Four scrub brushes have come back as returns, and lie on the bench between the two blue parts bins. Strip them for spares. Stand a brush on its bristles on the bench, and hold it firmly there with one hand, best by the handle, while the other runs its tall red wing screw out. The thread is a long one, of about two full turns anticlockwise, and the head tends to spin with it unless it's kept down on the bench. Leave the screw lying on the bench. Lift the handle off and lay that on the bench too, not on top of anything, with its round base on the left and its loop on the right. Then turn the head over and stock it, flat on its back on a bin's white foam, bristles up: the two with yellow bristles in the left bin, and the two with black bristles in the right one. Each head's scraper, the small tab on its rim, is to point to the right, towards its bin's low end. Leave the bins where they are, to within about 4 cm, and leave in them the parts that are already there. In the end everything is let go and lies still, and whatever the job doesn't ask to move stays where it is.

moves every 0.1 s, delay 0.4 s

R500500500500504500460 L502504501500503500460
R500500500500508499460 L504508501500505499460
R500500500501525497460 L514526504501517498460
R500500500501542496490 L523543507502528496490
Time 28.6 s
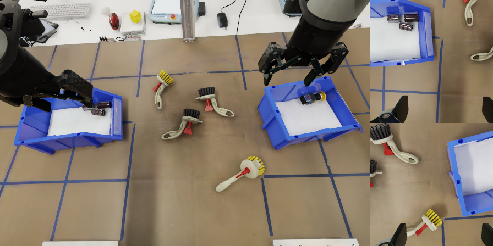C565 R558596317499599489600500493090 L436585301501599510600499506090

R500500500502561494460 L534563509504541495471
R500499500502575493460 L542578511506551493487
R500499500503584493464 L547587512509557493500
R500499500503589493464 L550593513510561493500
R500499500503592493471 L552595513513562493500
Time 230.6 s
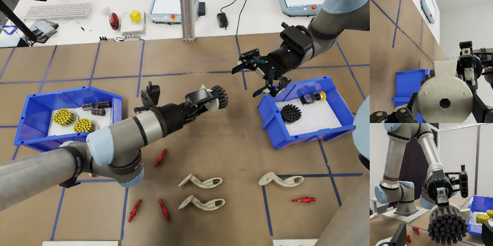C565 R533603325414500449449500586090 L518610319583522551524403502067

L502498498
hold
hold
hold
hold
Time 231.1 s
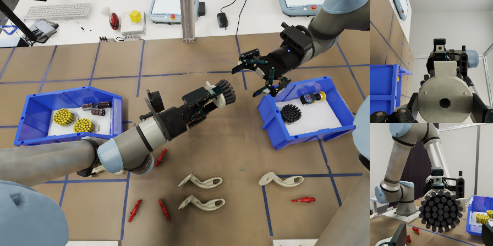C565 R533603325414500449449500586090 L521603318586501551501400500067

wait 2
R498499498
R496499497
R487499491
R478499487
R470499482
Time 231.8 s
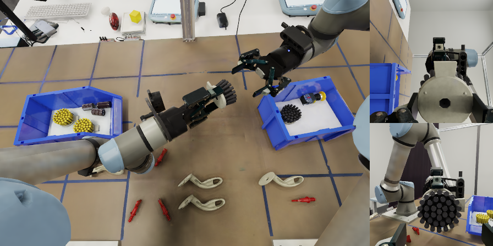C565 R533603325414500449449500586090 L521603318586500550500400501067

R465499478
R467499480
R472499482
R480499488
R487500492
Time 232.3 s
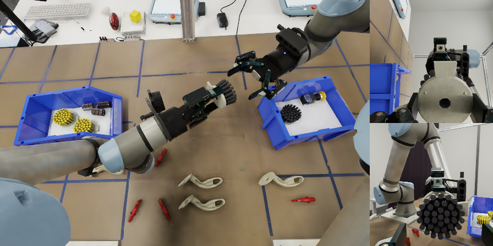C565 R529603322414500449449500586090 L521603318586500550500400500067

R492500496500500500460
R496500498500500500460
R498500499500500500460
hold
R499500499500500500460
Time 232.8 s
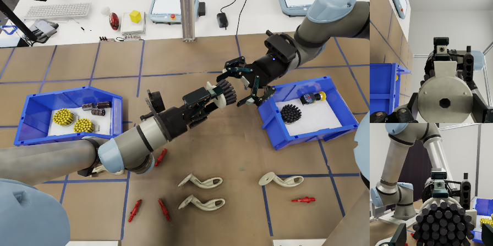C565 R522603318414500449449500586090 L521603317586500550500400500067

R499500499500500500460
R499500500500500500460
R499500500500500500460
hold
hold
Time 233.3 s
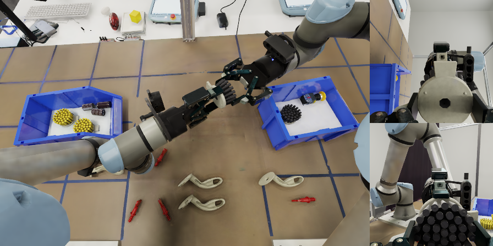C565 R521603317414500450450500586070 L521603318586500551500400500067

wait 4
L501501500500500500523
L501501500500500500523
L501501500500500500523
L501501500500500500523
L501501500500500500522
hold
